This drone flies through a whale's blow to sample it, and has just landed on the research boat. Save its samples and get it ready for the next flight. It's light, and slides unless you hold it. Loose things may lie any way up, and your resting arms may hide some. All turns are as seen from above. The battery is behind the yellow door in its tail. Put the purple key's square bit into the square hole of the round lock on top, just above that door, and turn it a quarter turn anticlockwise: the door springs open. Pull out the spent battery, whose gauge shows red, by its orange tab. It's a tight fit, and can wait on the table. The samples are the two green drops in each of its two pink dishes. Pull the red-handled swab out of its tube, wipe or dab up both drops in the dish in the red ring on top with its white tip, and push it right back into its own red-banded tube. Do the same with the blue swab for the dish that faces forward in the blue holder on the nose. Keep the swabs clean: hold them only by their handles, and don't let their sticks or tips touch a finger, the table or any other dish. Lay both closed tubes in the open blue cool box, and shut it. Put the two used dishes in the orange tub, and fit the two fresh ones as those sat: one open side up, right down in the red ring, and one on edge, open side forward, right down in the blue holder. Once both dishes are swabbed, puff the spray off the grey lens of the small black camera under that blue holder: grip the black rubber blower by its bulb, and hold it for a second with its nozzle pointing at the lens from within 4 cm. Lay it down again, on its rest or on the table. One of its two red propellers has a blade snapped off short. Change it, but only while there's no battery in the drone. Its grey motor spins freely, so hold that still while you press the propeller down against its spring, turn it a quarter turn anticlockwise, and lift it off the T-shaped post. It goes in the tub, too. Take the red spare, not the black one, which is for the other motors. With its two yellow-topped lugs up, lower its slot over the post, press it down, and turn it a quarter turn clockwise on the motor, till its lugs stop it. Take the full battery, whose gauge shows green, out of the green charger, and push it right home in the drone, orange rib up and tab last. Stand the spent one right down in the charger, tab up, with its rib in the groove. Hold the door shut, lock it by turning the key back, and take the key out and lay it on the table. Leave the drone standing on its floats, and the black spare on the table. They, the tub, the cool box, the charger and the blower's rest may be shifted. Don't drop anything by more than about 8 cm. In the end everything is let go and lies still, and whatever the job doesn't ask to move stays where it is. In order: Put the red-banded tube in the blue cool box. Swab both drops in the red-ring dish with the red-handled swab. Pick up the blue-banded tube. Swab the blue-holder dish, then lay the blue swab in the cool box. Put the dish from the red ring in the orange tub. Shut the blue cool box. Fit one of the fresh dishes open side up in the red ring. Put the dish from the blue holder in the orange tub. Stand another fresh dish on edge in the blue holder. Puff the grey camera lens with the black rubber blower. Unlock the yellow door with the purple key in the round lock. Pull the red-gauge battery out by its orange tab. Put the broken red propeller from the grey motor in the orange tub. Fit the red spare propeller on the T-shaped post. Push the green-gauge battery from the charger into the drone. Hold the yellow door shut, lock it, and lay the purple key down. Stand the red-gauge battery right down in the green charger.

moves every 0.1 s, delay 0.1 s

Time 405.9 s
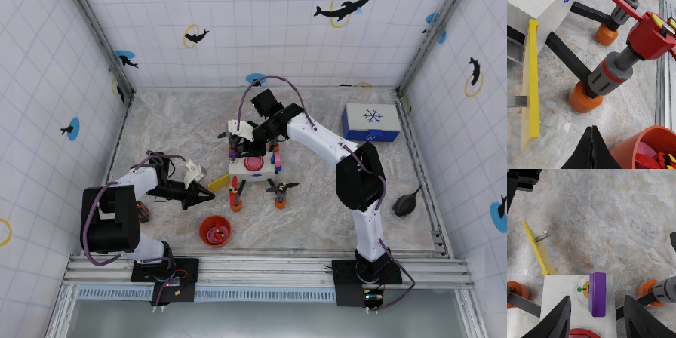C560 R487699379430571497494498600037 L469715347586551504531455416000

R493516499 L509503510505500501500
R494516498 L507502509505500501500
R495517498497500500500 L504500509505500500500
R497516499 L503498508505500500500
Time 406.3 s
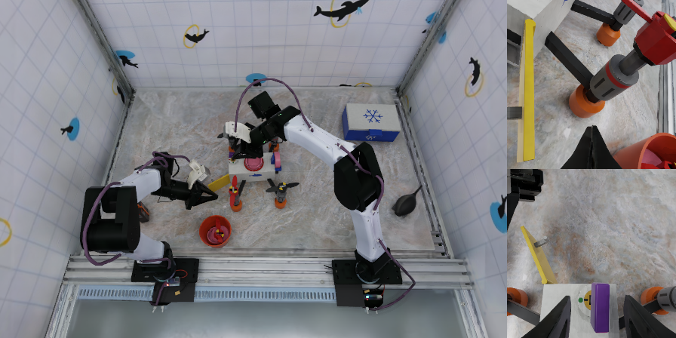C560 R485700378429571496494499600037 L471716348585552504531455416000

R498514499 L503498507505500500500
R499510500 L503498507505501500500
R499508500 L503498507505501500500
R499507500 L503498506504501500500
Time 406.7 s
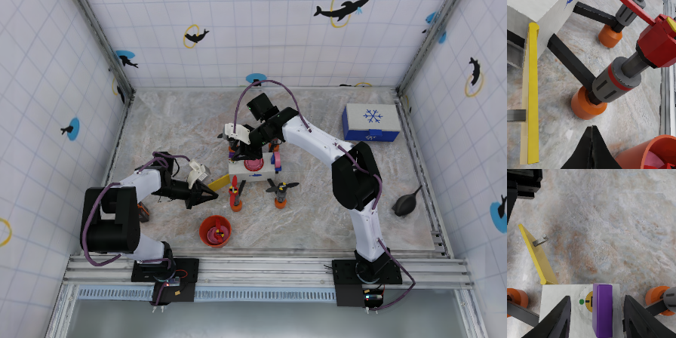C560 R485702378430571495494501600037 L471716348585552505531456416000

R499507500 L502499505503500500500
R499508499 L501499504
R499507499 L500499502
R499505499
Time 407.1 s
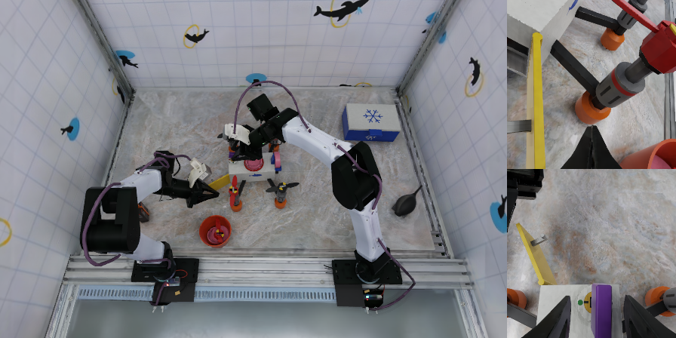C560 R484703378430571496494500600037 L472716350585552506531458415000

hold
hold
R500499498
R500499498
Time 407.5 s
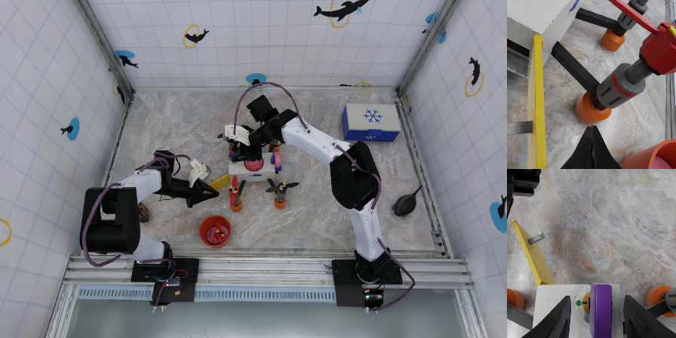C560 R484704379430571496494501600037 L472716350585552507531459414000

R500499498
R500498499
R500498499
hold
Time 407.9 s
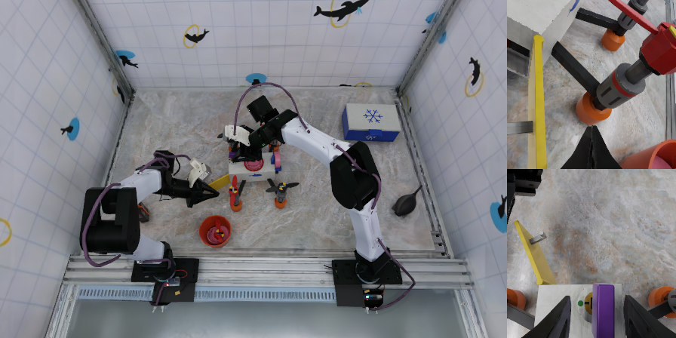C560 R484704378430571495494501600037 L472716350585552507531459414000

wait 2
R500498500501500500463
R500498500501500500463
R500498500501500500486
R500498500501500500490
